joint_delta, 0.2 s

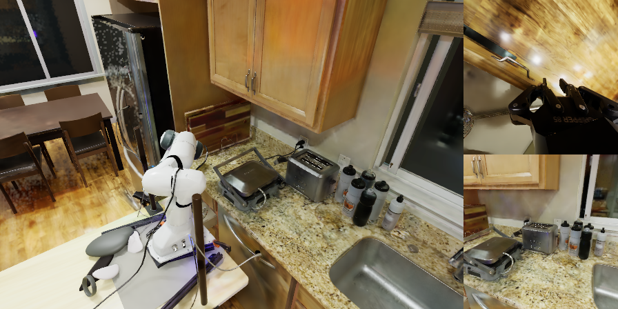R joints 50 80 27 -96 -55 164 78, 8 558 -220, -25 6 -97, -51 84 18, 36. Camera -319 -803 1060, 51 67 -55, 80 -60 0

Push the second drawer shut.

R472509514546481417341501
